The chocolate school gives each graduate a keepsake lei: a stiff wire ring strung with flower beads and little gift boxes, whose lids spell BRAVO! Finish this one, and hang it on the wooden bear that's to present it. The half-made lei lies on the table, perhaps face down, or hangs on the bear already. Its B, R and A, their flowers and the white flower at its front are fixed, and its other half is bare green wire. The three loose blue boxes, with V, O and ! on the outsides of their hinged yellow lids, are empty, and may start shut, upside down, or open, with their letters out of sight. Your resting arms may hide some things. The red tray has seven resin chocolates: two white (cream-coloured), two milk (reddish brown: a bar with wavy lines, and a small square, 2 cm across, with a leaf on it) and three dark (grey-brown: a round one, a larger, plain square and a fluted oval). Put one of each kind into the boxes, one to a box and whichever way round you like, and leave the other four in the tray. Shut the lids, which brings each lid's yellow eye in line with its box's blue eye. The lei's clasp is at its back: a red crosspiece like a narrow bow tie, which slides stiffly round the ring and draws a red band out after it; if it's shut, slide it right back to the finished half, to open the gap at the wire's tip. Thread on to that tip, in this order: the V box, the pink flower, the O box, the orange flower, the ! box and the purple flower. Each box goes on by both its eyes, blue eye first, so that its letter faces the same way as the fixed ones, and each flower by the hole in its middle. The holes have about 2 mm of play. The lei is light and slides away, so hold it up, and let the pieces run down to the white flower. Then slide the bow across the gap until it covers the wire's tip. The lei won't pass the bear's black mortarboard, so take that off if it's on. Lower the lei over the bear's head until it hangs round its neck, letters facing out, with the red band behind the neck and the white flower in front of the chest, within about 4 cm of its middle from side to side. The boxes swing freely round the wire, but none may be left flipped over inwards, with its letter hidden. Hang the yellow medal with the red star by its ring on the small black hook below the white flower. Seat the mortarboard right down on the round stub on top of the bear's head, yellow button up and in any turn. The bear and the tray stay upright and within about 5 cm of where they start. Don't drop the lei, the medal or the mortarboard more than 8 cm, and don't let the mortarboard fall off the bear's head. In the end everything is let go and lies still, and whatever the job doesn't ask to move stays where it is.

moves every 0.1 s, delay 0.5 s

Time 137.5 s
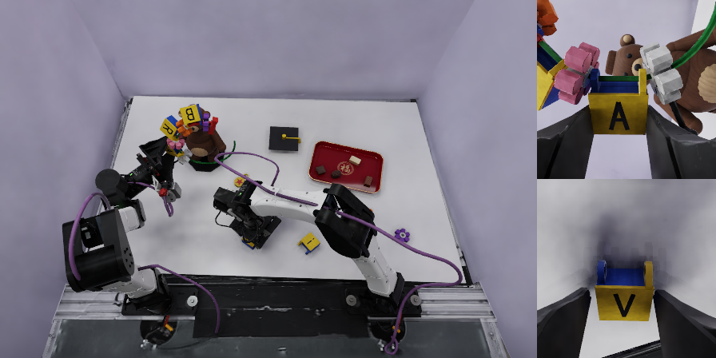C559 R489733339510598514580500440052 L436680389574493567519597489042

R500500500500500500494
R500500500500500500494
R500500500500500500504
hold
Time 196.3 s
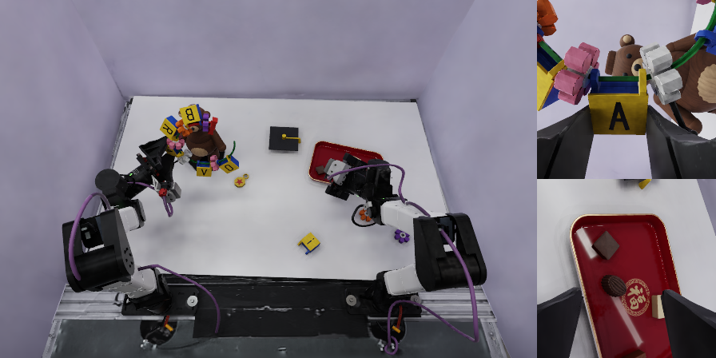C559 R559716387448545572548446569069 L436680389574493567519597488043

R510512473487509513500
R509513482490508506500
R510513489492508502500
R513513493494509499500
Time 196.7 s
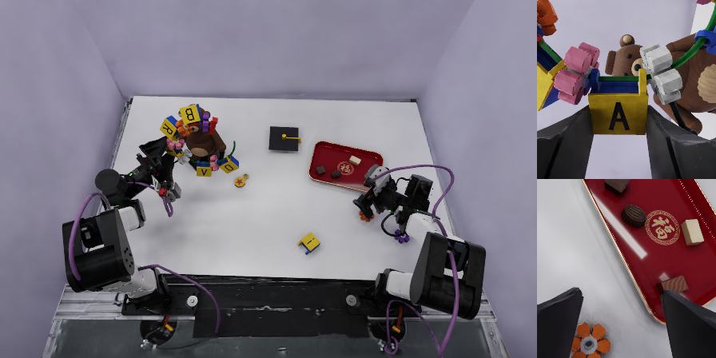C559 R574719372443544570570481569069 L436680389574493567519597488043

R515513494494509498500
R516514495494510497500
R515512496495509496500
R512510498496507496500
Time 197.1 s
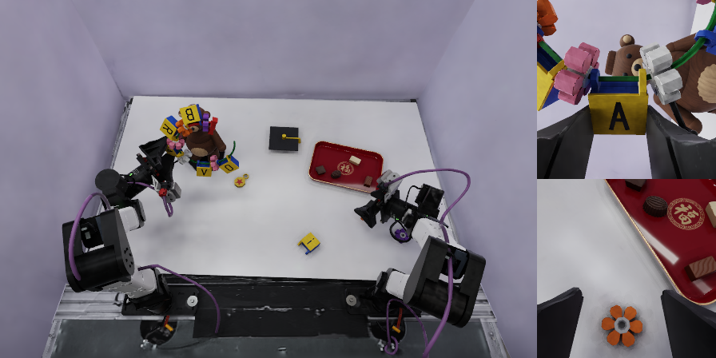C559 R574719365437539567572498569069 L436680389574493567519597488043

R510507500497505496500
R508505501498504497500
R505503501499502498500
R502502501
